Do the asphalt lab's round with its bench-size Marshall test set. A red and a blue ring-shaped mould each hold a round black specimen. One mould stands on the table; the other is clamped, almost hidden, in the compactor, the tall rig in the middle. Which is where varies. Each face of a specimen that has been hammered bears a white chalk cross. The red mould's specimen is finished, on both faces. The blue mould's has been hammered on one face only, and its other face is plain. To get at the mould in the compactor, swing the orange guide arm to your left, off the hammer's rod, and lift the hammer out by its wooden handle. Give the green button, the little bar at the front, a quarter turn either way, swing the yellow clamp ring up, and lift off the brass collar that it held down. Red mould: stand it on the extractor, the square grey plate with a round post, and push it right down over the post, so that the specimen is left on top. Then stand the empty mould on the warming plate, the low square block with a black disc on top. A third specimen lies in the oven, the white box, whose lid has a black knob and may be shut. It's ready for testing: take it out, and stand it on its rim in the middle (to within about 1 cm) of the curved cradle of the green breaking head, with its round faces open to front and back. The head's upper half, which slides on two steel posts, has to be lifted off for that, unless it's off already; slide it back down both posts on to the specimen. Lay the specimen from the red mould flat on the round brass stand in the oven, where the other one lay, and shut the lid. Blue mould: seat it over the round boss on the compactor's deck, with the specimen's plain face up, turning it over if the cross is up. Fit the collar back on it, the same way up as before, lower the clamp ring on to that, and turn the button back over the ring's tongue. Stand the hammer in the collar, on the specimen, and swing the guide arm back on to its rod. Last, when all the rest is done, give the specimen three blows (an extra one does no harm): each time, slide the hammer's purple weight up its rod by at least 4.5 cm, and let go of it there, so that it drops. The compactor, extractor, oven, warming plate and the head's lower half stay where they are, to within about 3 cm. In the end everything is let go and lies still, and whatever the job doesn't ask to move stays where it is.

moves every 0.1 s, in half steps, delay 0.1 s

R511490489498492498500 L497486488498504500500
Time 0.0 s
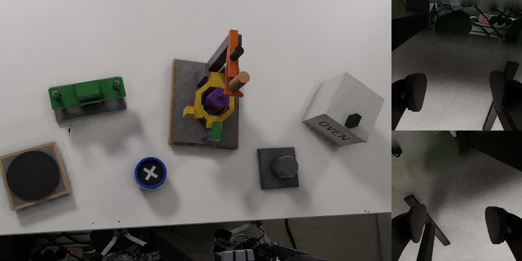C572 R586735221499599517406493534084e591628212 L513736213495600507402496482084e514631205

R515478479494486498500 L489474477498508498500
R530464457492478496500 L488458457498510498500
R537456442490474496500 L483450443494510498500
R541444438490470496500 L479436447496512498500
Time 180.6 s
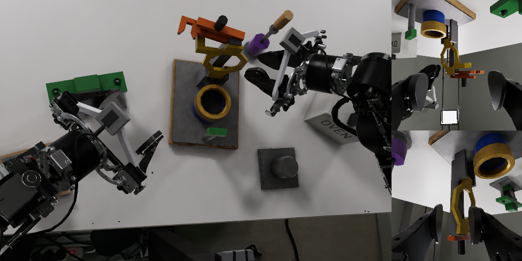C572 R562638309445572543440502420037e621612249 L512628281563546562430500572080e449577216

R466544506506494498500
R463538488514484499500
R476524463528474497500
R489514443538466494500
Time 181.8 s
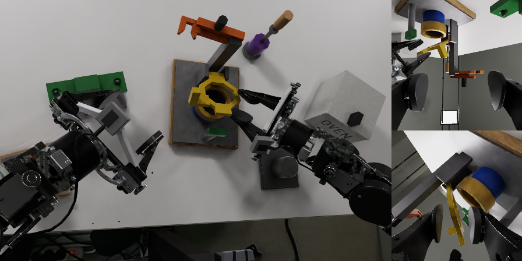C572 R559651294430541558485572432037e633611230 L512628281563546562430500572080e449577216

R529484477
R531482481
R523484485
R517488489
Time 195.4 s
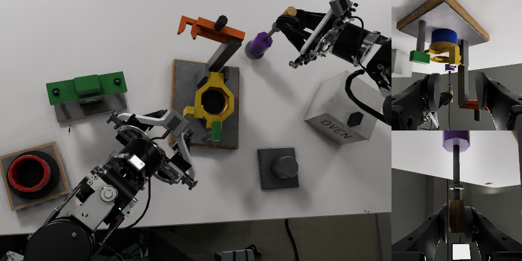C572 R576634334439545565427499431020e630601255 L529643282552557564422500563045e469613209

R499472514508502504490
R499474514508502504490
R499474514508502504490
R500476510506502504490
R500480508
R500482508
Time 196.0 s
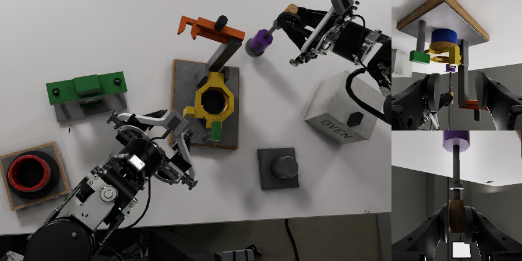C572 R575633334438544566427500432020e630601255 L529643282552557564422500563045e469613209

R502484508
R502484508
R502484508
R502484508
R500488508
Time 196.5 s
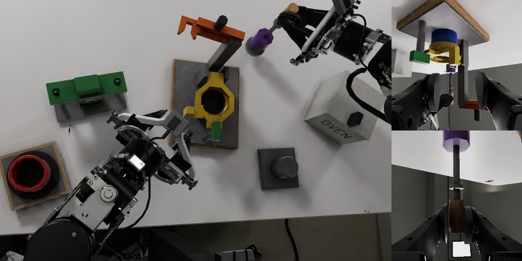C572 R576632335439543566427500432020e630601255 L529643282552557564422500563045e469613209

R498490504
R498494502
R498496502
hold
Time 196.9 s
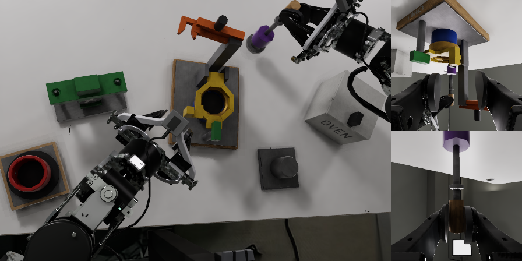C572 R576631335439542567427500432020e631600255 L529643282552557564422500563045e469613209

hold
R487482477494492494490
R476464455487484487490
R466434426490476490490
R460416410498476494490
R457418398502478496490
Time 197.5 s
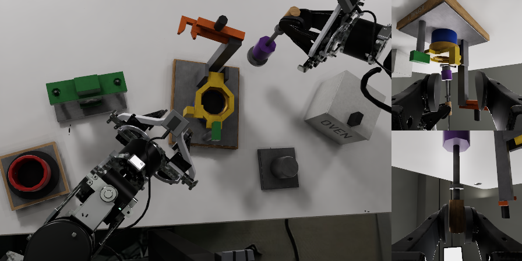C572 R569620323433550555436498424020e635596254 L529643282552557564422500563045e469613209

R455424394502478498490
R435446397504482502490
R419464402506486506490
R420496422506490508490
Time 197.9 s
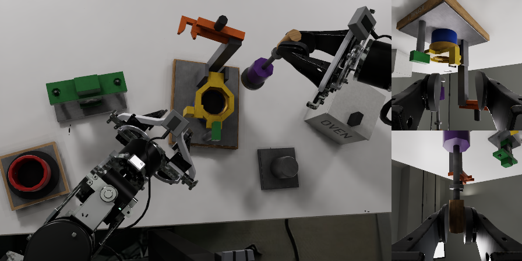C572 R558607305428547551443500418020e638594251 L529643282552557564422500563045e469613209

R425518436504490508490
R454534466502494504490
R473534483
R488532493
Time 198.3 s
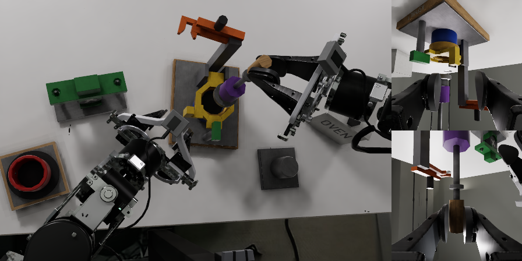C572 R549611297424543548446500416020e635598251 L529643282552557564422500563045e469613209

R492528496
R492518494
R494512496
R494508496
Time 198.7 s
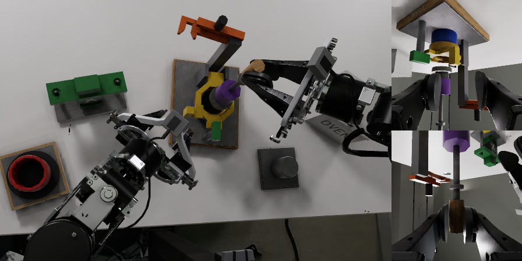C572 R549613297424544548446500416020e635600250 L529643282552557564422500563045e469613209

R494506496
R494506496
R494506496
R494506496
R494506496
R494506496
R496504496
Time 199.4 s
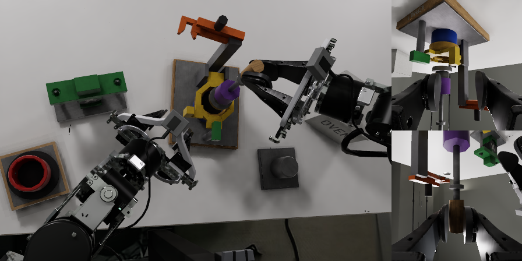C572 R548614297424544548446500416020e635600250 L529643282552557564422500563045e469613209

hold
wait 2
R500506502500502502490
R500510502500504502490
R498516500
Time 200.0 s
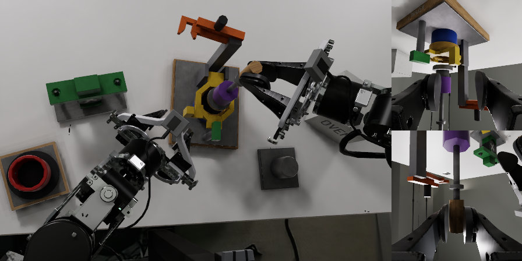C572 R548615297424543549446500416020e634601250 L529643282552557564422500563045e469613209

R496518498
R496518500
R498516500
R500522498
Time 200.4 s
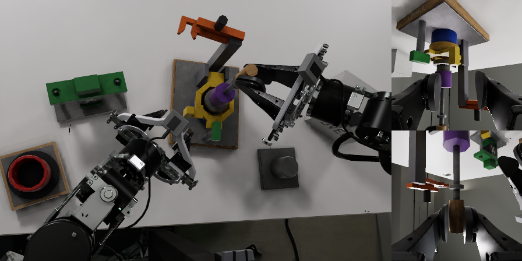C572 R548618297424543549445499417020e634602248 L529643282552557564422500563045e469613209

R500528498
R500534498
R500534498
R500526498
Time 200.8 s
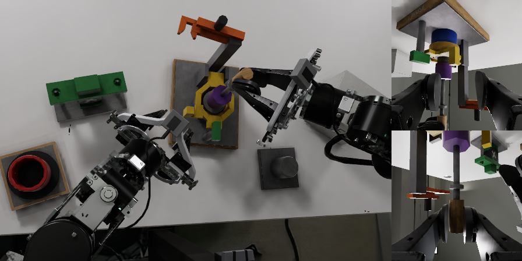C572 R548623297425543550445500417020e633604247 L529643282552557564422500563045e469613209

R498522496
R498512496
R498504496
R500504496
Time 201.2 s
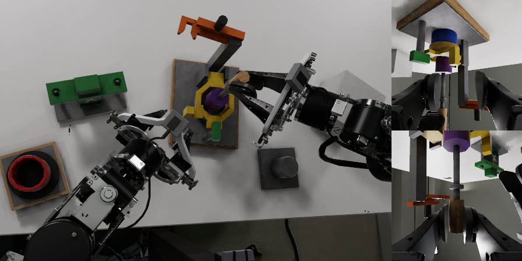C572 R548625297424543550445500417020e633605246 L529642282552557564422500563045e469613209

R500504496
R500504496
R500504496
R500504498
R500504498
R500504498
R500504498
R500504498
R500504498
R500504498
R500504498498498498526
R500504498498498498526
R502504500498500498520
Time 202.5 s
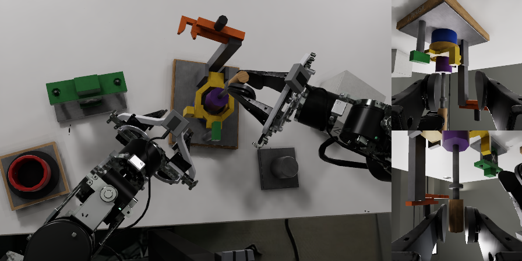C572 R547625296424542549446500416042e633605246 L529642282552557564422500563045e469613209

R504506502
R504506502
R506506502
R506506502
R526494491498504496500 L507484522500504500460
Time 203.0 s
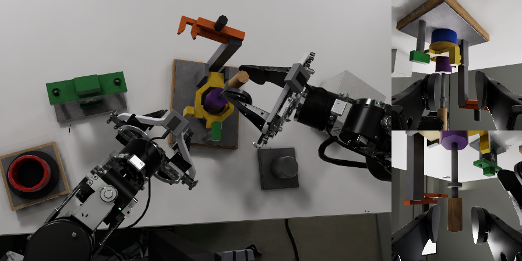C572 R547625296424542549446499416045e634604245 L529642282552557564422500563045e469613211

R549484480496506496500 L512468547500508500460
R578492464496500494500 L514442581502512500469
R594510455496492490500 L515428599504516500489
R596532457497490486500 L512416615508516500500
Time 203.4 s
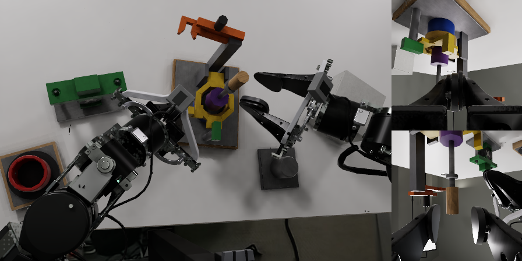C572 R556620289421541545450499414045e641598240 L531635292557559557428502570000e470614223

R592544466495494484500 L510414621506514500500
R567540475495496488500 L504412626506514500500
R551532486496500490500 L500410630506514500500
R534522492498500492500 L498428622504512502500
